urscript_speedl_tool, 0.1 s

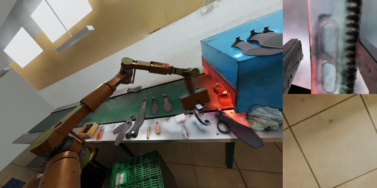R 463 962 -130, 21 94 27, 77 1 -64, 84. L 164 541 464, 2 96 -26, -100 -1 -9, 34. Base. Head 45 40. Camera 617, -21 47 86, 92 40 0

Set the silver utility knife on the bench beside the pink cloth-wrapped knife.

speedl(in_tool([0.000, 0.000, 0.000, 0.00, 0.00, 0.00]), a=5) # right
rq_move(0) # right
speedl(in_tool([-0.063, 0.151, -0.022, -0.14, -0.08, 0.31]), a=5) # left
rq_move(255) # left
set_base([0.000, 0.000, 0.00])
set_head([0.00, 0.00])
